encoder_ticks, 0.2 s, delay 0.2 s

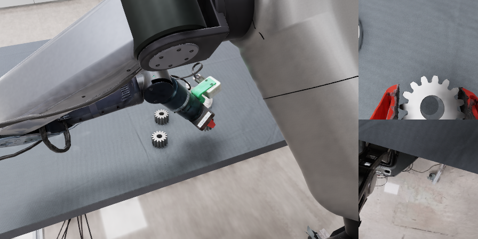R joints 33 123 -25 9 -89 84, 153 -243 183, -33 1 -94, 26 -96 -10, 98. L joints 10 133 -28 67 64 -24, 179 64 69, 13 -64 -76, -98 -20 0, 42. Camera -320 362 579, 69 -30 -66, -41 -91 0
2419,3451,1768,2151,1037,2999,98,2162,3558,1727,2812,2771,1775,42

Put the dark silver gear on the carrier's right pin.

2419,3451,1768,2151,1037,2999,98,2143,3593,1707,2821,2802,1727,0
